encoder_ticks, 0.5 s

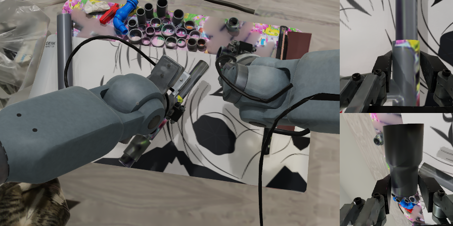R joints -110 -70 56 110 -71 25 -24, 573 -169 144, 60 -4 -80, -69 48 -54, 34. L joints 134 74 -77 -93 -123 28 -15, 531 -47 56, 30 -29 -91, -76 -65 -4, 33. Camera 171 41 1043, 32 -7 -94, -22 -97 0
795,1254,2681,3302,1242,2332,1780,34,3574,2895,1173,993,643,2362,1880,33

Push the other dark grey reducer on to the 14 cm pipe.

765,1223,2596,3275,966,2247,1843,0,3574,2895,1173,993,643,2362,1880,0
